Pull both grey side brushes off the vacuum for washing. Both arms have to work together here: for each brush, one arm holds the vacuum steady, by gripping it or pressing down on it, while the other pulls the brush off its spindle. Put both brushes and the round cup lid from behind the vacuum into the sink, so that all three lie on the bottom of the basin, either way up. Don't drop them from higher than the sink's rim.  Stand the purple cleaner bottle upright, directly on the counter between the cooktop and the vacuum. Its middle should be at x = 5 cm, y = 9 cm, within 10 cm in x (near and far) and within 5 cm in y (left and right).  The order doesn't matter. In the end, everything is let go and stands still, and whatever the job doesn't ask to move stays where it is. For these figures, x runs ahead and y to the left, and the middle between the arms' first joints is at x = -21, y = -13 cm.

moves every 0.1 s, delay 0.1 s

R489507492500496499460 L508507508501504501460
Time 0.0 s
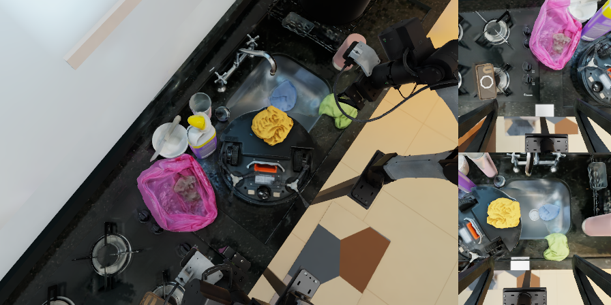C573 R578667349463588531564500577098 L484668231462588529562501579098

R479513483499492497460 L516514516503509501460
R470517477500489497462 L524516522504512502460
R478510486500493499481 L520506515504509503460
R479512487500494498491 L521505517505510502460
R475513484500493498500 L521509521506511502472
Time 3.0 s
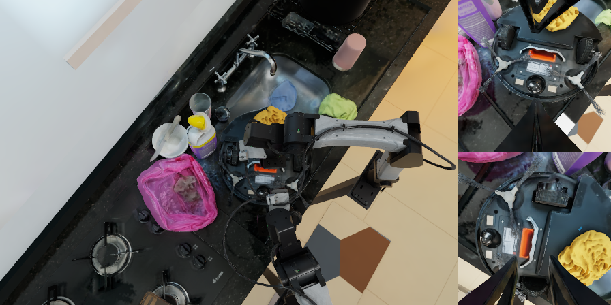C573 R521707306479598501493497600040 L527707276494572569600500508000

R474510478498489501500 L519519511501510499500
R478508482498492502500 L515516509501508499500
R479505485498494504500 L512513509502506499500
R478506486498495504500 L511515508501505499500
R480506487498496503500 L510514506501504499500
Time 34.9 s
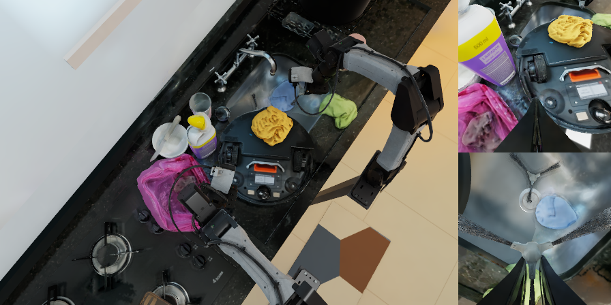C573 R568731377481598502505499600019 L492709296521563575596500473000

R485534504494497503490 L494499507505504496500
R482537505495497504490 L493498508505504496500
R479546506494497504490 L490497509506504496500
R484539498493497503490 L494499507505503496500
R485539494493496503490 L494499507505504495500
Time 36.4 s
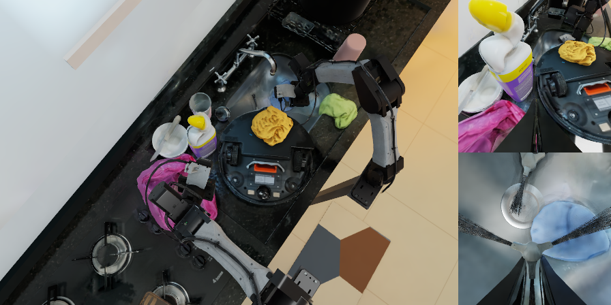C573 R563765380480598499499501600019 L479701303527549583595499470000

R499531465490497501490 L496503505503503496500
R499528467491497501490 L496503505503503496500
R499526469491497501490 L497504504503503496500
R499525469491497501490 L498505504503503497500
R499525469491497501490 L499505504502502497500
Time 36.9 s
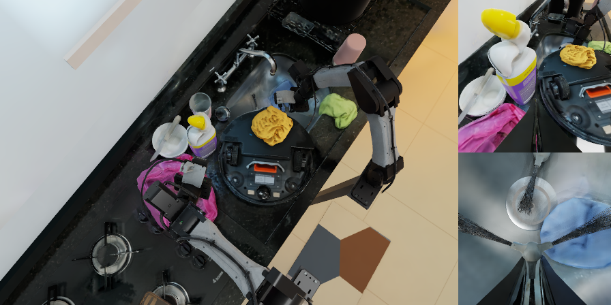C573 R564770376480598497498503600019 L477699304528546584595499469000

R499524470492497501490 L498505504502502497500
R499524470492497501490 L497504504502502497500
R498521471492498501490 L498505504502502497500
R499519472491498501490 L499507503502502497500
R498517474492498501490 L500507503501502496500
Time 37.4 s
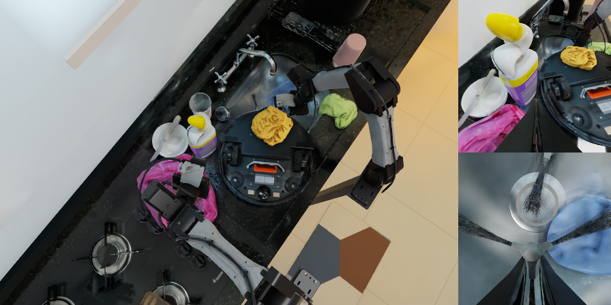C573 R564773374480598496497503600019 L476698304528545585595500469000

R498517475492498501490 L500508503501502497500
R499517475492498501490 L500508503501502497500
R499517475492498501490 L501507502501502497500
R499514479493499501490 L500503501
R498507488496499502490
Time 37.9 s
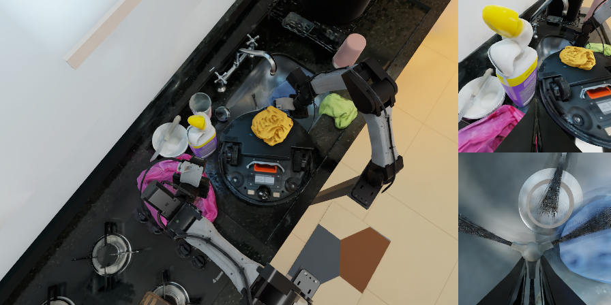C573 R564777368481598490496509600019 L477701305531544584594496467000

R498501496 L500498501
hold
hold
hold
hold
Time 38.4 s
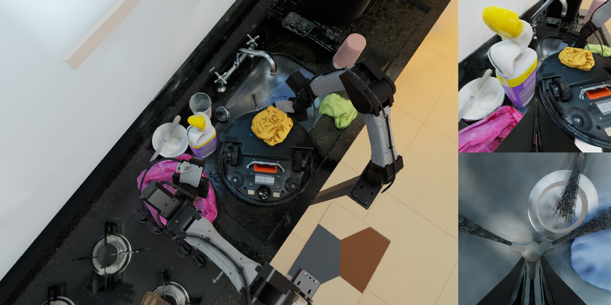C573 R563777367479597489495510599019 L476700305531543585594496467000

hold
R500500501500500499522 L496499506501501500540
R500500501500500499522 L492498512503503499540
R499491509501501500517 L490499516504504498540
R497482515 L492502516504505497540
R494470525503502500500 L496502514504505496540
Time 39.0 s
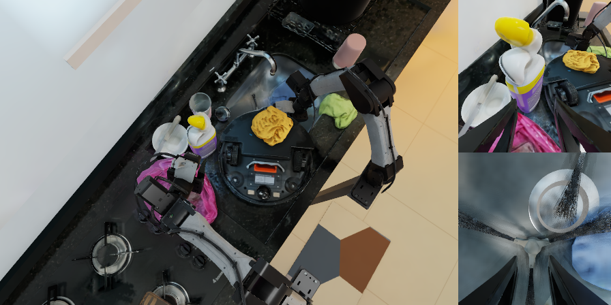C573 R564777367479597488495511599039 L472699309533540586594499465059

R490460535505503502500 L499502513504505497525
R489455539507503502500 L501502512503505497510
R493448539508504503500 L503503513502504497500
R496443537509504503500 L505505514501503497500
R498440535509504503500 L506506514501503497500
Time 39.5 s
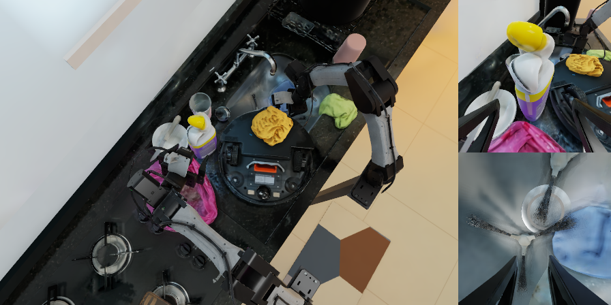C573 R561765373480597487497513599039 L469700314537535586592499461094

R498453529508504503500 L507504512500502497500
R502452522508504503500 L509506513499502497500
R508450513507504501500 L509506514499501497500
R510442511507504502500 L510508516499501497500
R508452512507504502500 L510509512498501496500
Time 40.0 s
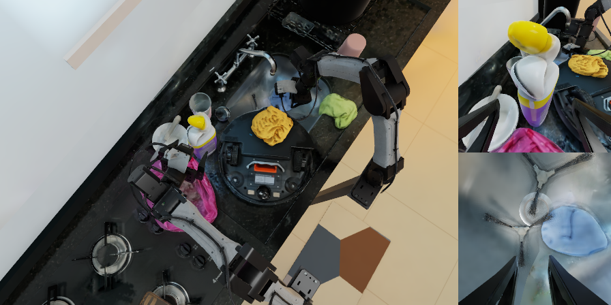C573 R562750377479597491499509600039 L469701318538533587591502459094

R510454507507504501500 L510511512497500496500
R513455501505505500500 L509511512497500497500
R515448497506505501500 L510513514497500496500
R513458499506505501500 L510513511496499496500
R510460495505505501500 L509514512496499496500
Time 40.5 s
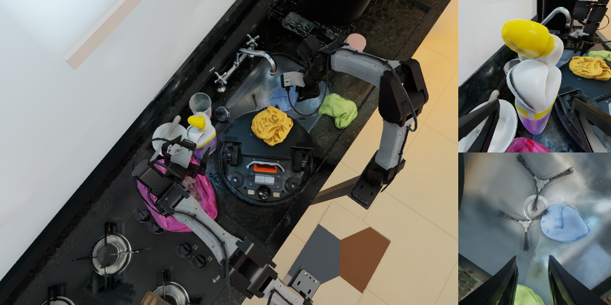C573 R564736376477597495501505600039 L471702321539532586591501458094

R508462489503506499500 L509515512496499497500
R506456484503506499500 L510519513495499497500
R503463491505506500500 L509518510495499497500
R493465488505511503500 L509519512495498497500
R487466483504517504500 L510519515496498497500
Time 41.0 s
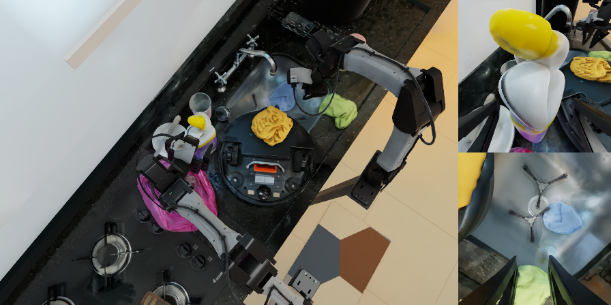C573 R566724371476597499506503600039 L472704325540531586591501458094

R490472485503516503500 L510520512495498496500
R485472486504518504500 L510520507494498495500
R481475484504521505500 L507519503494498495500
R482478485503519504500 L506517501494498496500
R479476484503521505500 L506517501494498496500
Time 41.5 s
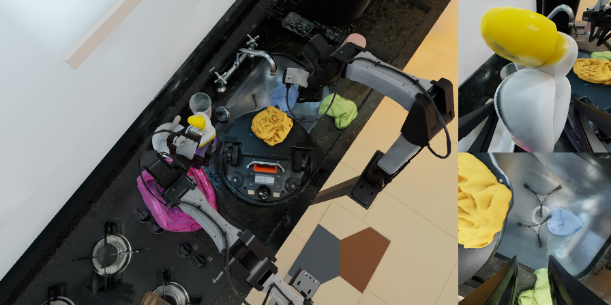C573 R558716364472596506523501597039 L473705328539531587591503458094

R478477486503522505500 L506517501494498496500
R477478485504521504500 L506515501495499496500
R487482491503516503500 L505511501496499497500
R490481496504515504500 L503506500
R490480499505514504500 L501502500
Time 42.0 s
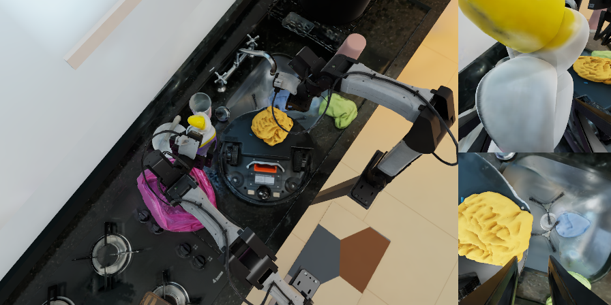C573 R548712357471595512541501591039 L475709328539534586591497459094

R488479497505512504500
R489479498505511504500
R490478501505510505500
R490476503506509505500
R490475504506508506500
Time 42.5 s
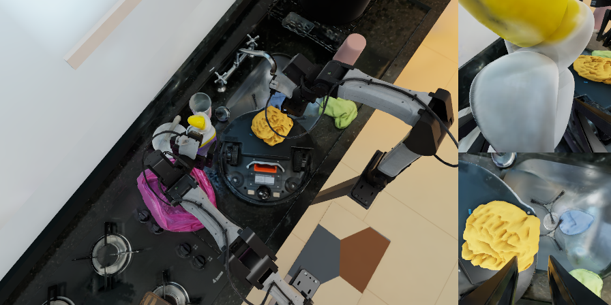C573 R545712353472595514549502587039 L475709328539534586592497460094

R489475504507508506500 L500498500
R489475503506507506500
R491475504506506505500
R493475506506505505500
R495478507506504505500
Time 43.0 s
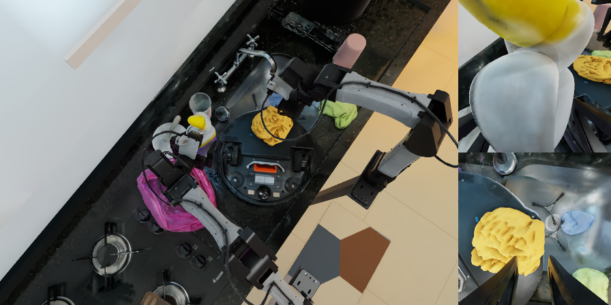C573 R542710352472594517554501584039 L475709328539534586592496460094

R496479507506503504500
R497479506505502504500
R497479506505502504500 L500498500
R498482505505502504500
R499488503503501502500
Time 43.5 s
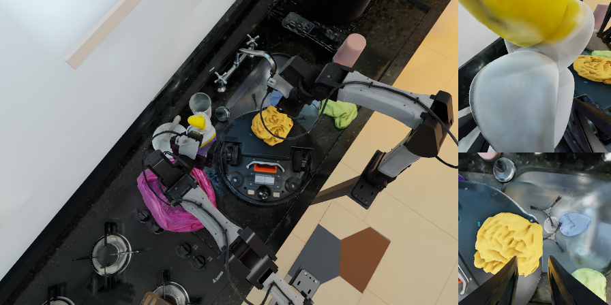C573 R541706353470593521556500583039 L475709328539534585592496460094

R499495502
hold
R501502500
R501503499
R501503499
R501502499
R501502499
R500502500
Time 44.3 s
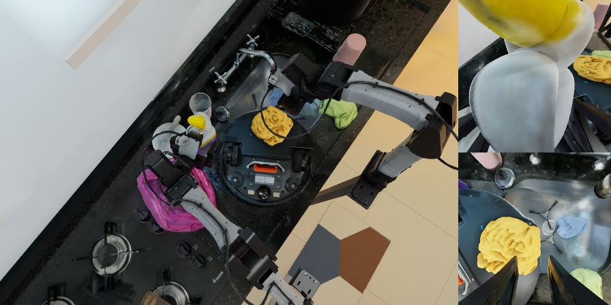C573 R541705354469592523557499582039 L475709328539534585592496460094

hold
hold
hold
hold
R500502500
R500502500
R500502500
R500502500
R500502500
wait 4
R500501500500500500539 L500499500501500500460
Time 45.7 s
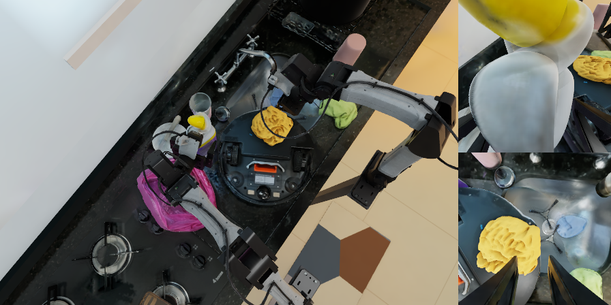C573 R541705354469592522557499582039 L475709328539534585591496460094

R500500500500500500539 L500499500501500500460
R500501500500500500518 L500499500500500500460
L499501499499500500477
L499501499499500500480
L498501500500499501481
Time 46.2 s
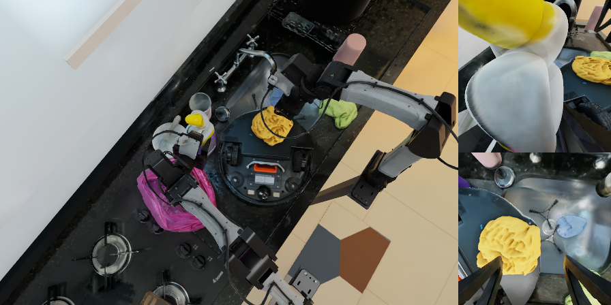C573 R541705354469592522557499582077 L476709328540533585591497459051

L498501500500499501482
L498501500500499500482
hold
hold
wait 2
R486503501499502502500 L500491500
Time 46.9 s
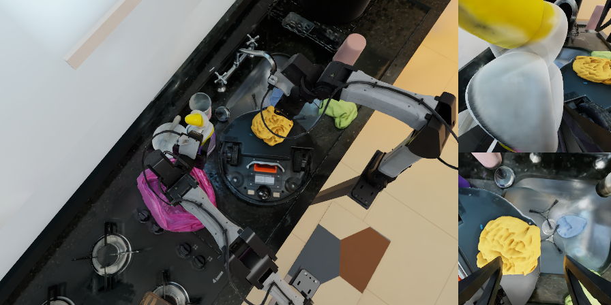C573 R541705354469592522557499582077 L475709329539534586591497459051

R471506501497504504500 L501480499
R471504501498504504500 L500479500
R471500500497504505500 L500464500
R470497500497504506500 L500450500502501502490
R466497501497505506500 L500438501504501504490
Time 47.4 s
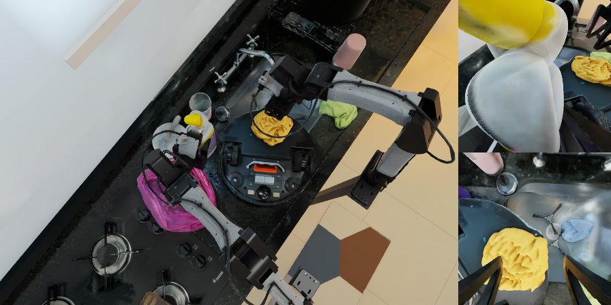C573 R532708355468592521559502580077 L476709327539539583592489462050

R465501499496505506500 L503428495509501506490
R465502499496505506500 L507423486511501507490
R476499499497504505500 L510431486510502505490
R476498499497504505500 L512427480510501504490
R473499499497504506500 L513436470510499504490
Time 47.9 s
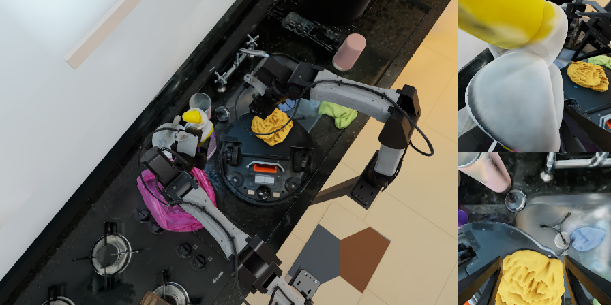C573 R521711356465592520563507577077 L476698325536540584593492464050

R467502499497504506500 L516445459509496503490
R467506498496504506500 L516450454509494503490
R476502498497503505500 L512454466508496503490
R477502499496504505500 L513458466507496502490
R473501501496505506500 L514463464508496503490
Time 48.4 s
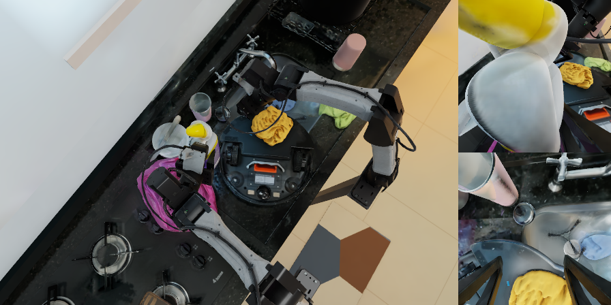C573 R511714357462590519566512574077 L480691311528539588596494472050

R468505500496505506500 L517465456507495502490
R476505498497503505500 L512463467507497503490
R478506498496503505500 L512463468508497504490
R476505500496504506500 L514467465508496504490
R471508501496505506500 L517471457507495503490
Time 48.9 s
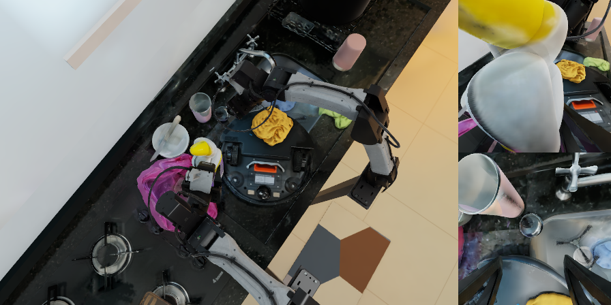C573 R503717359458589519568517571077 L484690298521539590598494479050

R479507498497504504500 L512470469507497503490
R483507497497503504500 L512471470507497504490
R485505498497503504500 L514475466507497504490
R484507500497503504500 L517478458506495503490
R487506499497502503500 L513476470506497504490
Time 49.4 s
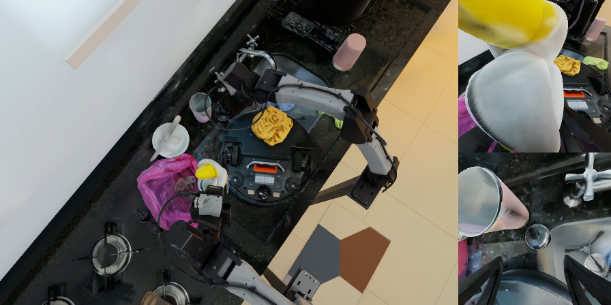C573 R496722360455588518571522567077 L488689281511539592599494491050

R489506498497501503500 L515477471506498504490
R490503498497500503500 L516481468506498504490
R489503499497500503500 L518485459506496503490
R491502499498500502500 L514482472507499505490
R492503499 L516481473507500505490
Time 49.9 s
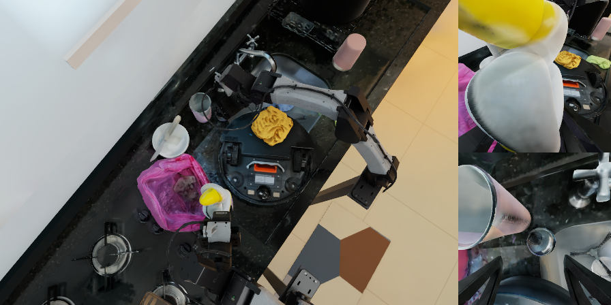C573 R494725360455588516571525566077 L491689268502540592600493501050

R493504499498501502500 L519484470507500505490
R492505500498501502500 L521487462507499505490
R493504499498501502500 L517483476507501506490
R493505500498501502500 L515490480508503507490
R493505500498501502500 L516500479508502506490
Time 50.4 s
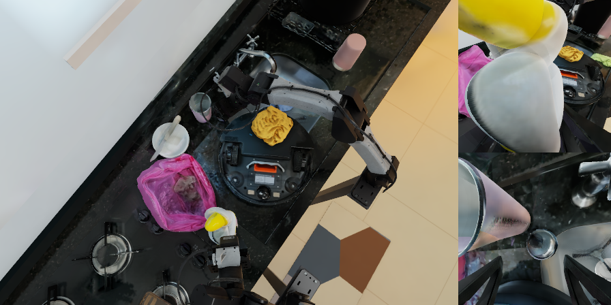C573 R493728360455588515572526565077 L494690254493540591599494511050

R494506500497501502500 L518508475507501505490
R494504500498501502500 L515499485507503506490
R494503501498501502500 L511497495508506508490
R495503502498501502500 L508498501509507508490
R495504502498500502500 L508502502509506506490
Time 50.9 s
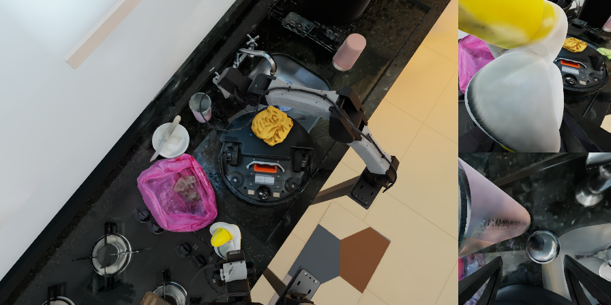C573 R492731360455588514572527564077 L497699246489541590599494515050

R495504502 L507500502509505504490
R495503502 L507498502509505503490
R496501503 L506492503509505503490
R496501504499501502500 L505491504508505503490
R496502504498501502500 L505492504508505502490
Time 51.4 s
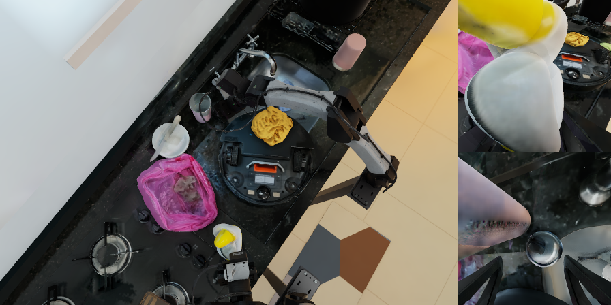C573 R491733360455588513572527564077 L498704245488540591599497514050

R496503503498501502500 L505495503508505501490
R496504503498501502500 L505498503507505501490
R496503503498501502500 L505500503506504500490
R497503503 L505501502505503500490
R497502503 L505500501504503499490
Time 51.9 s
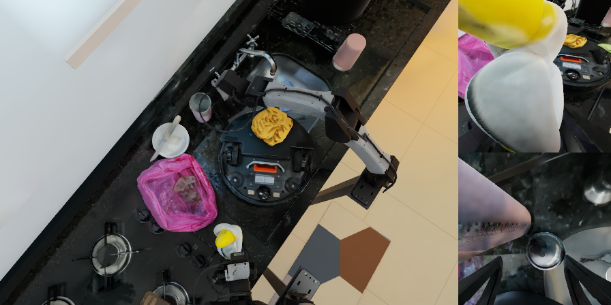C573 R491735359455588511571529564077 L498705246489536593599499512050

R496499503 L504500501504502498490
R496498503 L504500501503502498490
R497497503 L504500500503502498490
R497498503 L504500500503502498490
R498498503 L504500501503502498490
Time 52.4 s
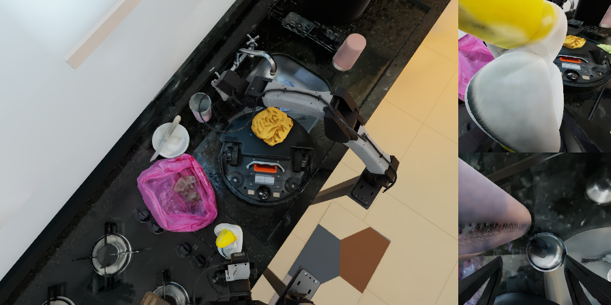C573 R490735359454588511571529564077 L498705246490535593599499511050

R499499503 L504500501
R500500503 L503499501
R500500503
R501500502
hold
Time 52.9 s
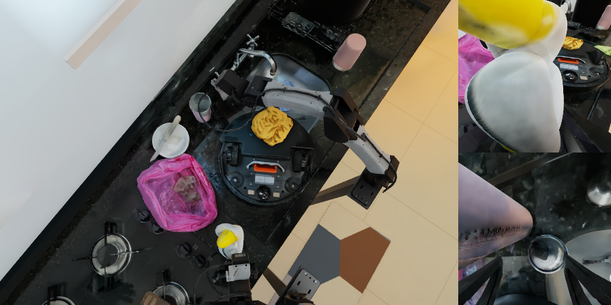C573 R489735360453588511571530563077 L499705247492534594600499509050

hold
hold
hold
R505502501498499499500 L500500500500500500540
R509504501496498498500 L500500500500500500540
R508509501496498497500 L499501499499499500530
